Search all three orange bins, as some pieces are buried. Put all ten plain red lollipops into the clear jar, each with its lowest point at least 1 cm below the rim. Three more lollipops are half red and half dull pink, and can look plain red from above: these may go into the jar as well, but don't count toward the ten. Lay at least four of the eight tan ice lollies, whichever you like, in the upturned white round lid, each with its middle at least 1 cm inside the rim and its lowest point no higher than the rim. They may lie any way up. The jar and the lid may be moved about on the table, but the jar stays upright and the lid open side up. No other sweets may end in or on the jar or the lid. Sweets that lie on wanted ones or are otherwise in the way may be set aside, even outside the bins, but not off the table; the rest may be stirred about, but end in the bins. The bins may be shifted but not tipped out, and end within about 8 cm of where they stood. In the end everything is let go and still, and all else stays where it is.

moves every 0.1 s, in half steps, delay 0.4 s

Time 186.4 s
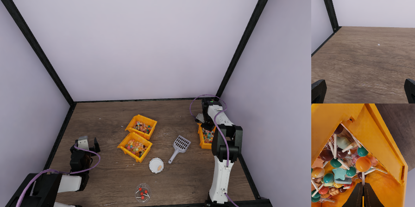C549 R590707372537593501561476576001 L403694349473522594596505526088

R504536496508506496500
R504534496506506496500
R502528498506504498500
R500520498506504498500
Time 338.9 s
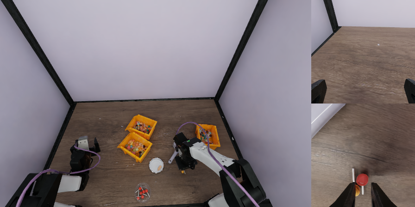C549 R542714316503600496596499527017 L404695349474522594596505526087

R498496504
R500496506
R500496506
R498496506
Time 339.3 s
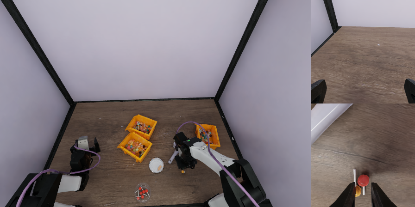C549 R541713317501600496597500526017 L404695349474522594596505526087

R498496504
R498496504
R498498504
R498498504
R498498504
R498498504
R498506504
R498514504
R498520504
R500524500
R502522496
R505518490
R507516486
R507516484
R507516484
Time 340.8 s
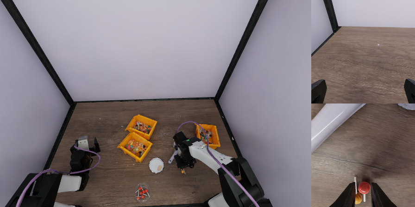C549 R540715319501600498597500526017 L404695349474522594596505526087

R509514482494500498500
R509514482494500498500
R509514482494498498500
R509512482
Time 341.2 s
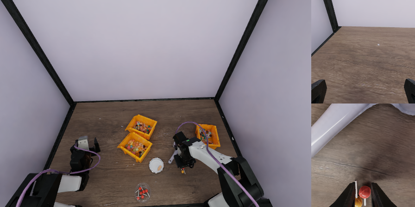C549 R540715320500600499597500526017 L404695349474522594596505526087

R509512482
R509512482
R509512482
R509512482
R507510484
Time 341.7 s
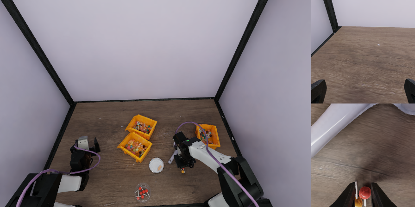C549 R540716320500600499596500527017 L404695349474522594596505526087

R505506490
R502502496
hold
hold
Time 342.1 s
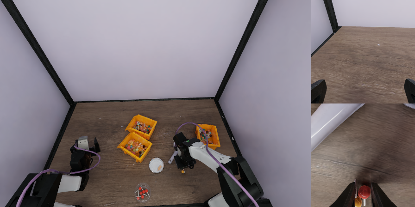C549 R541717318501600497596500527017 L404695349474522594596505526087

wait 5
R502502498500502498495
R502502498500502498495
R502502498500500498494
R504502498500500498495
R504502498500502498495
R504502498500500498495
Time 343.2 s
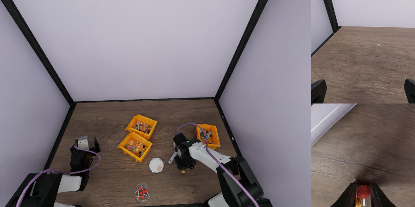C549 R541717318500600497596501527013 L404695349474522594596505526087

R504502498500500498507
R504502498
R504502498
R504502498
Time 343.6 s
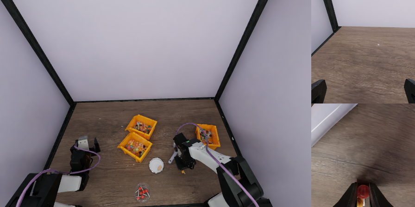C549 R541717318500600497596501527012 L404695349474522594596505526087

R504502498
R504502498
R504502498
R504502498
R502494498
R502486500
R502462500
R500438502
R500402506
R497370514508500500500
R497360514508500500500
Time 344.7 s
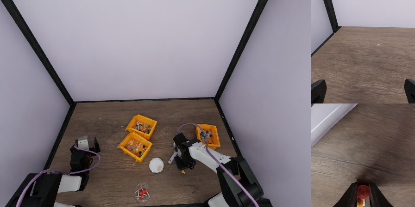C549 R541717318500600496596501527012 L404694349474522594596505526087

R502364504
R502396492
R503422488498498496500
R477452473500482498500
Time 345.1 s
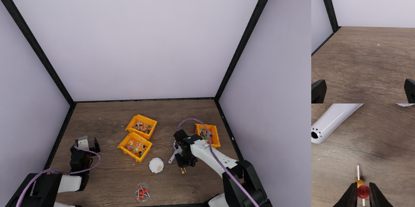C549 R540703319500600498596501527012 L404695349474522594596505526087

R450464463504466500500
R403470447508440504500
R371474433510424509500
R350476424511416511500
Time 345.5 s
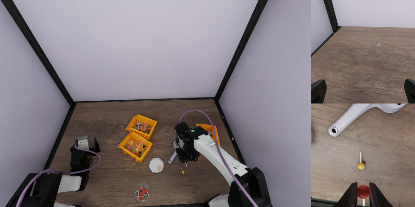C549 R540693318501600496596500527012 L404695349474522594596505526087

R340478423513414513500
R334480429511424515500
R329486435511434515500
R341488443511454513500
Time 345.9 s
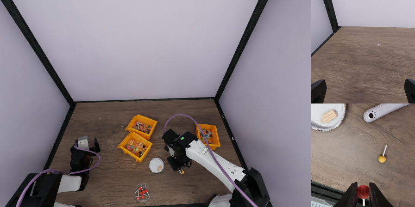C549 R525692306502600496580501560012 L404695349474522594596505526087

R353488448509470513500
R386486464509486513500
R413484479509498513500
R446482495507506510500
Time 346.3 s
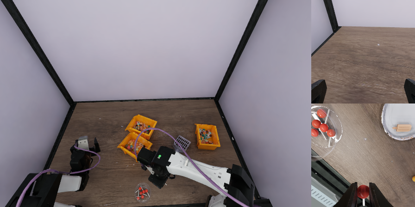C549 R502693292501600497550502586012 L404695349474522594596505526087

R464478504507506510500
R471478508508506508500
R475478509508506508500
R473478509508506508500
